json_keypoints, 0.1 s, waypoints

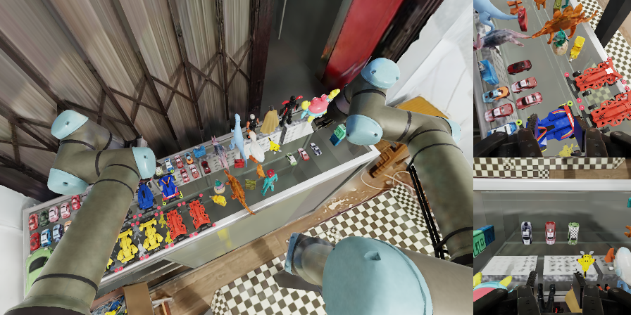R 446 -463 238, 25 0 -97, 0 100 0, 44. L 551 134 182, -14 -38 -91, -94 34 0, 44. Camera 124 18 897, 44 -20 -88, -41 -91 0
{"right": {"points": [415.3, -463.7, 353.7, 445.7, -495.4, 237.5, 445.7, -431.4, 237.7]}, "left": {"points": [567.5, 180.4, 291.1, 520.5, 145.4, 181.6, 580.7, 123.4, 181.5]}}

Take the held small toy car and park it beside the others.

{"done": true}
